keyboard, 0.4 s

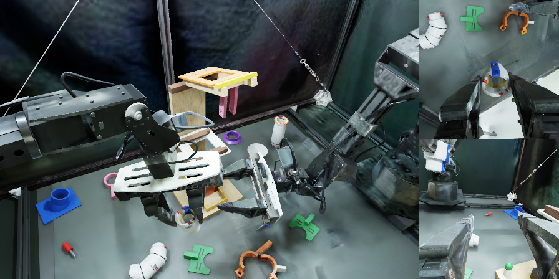R 24 470 361, -96 -15 -22, -20 -18 96, 54. L -32 400 255, 26 97 0, 97 -26 0, 34. Camera 633, 1 67 74, 100 -1 0

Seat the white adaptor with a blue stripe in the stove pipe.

R> r31 s37 k2 e7 l2 L> x34
